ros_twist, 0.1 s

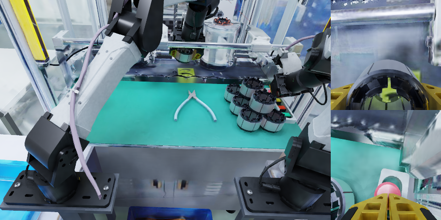R 341 -322 14, 68 6 -73, 16 -98 7, 0. L 482 -31 56, 34 12 -93, 0 -99 -13, 59. Camera -208 29 376, 77 0 -64, 2 -100 2

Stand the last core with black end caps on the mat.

right_twist: {linear: {x: 0.000, y: 0.000, z: -0.004}, angular: {x: 0.00, y: 0.00, z: 0.00}}
right_gripper: {position: 0.000}
left_twist: {linear: {x: -0.035, y: 0.001, z: 0.050}, angular: {x: -0.02, y: -0.13, z: 0.05}}
left_gripper: {position: 0.018}
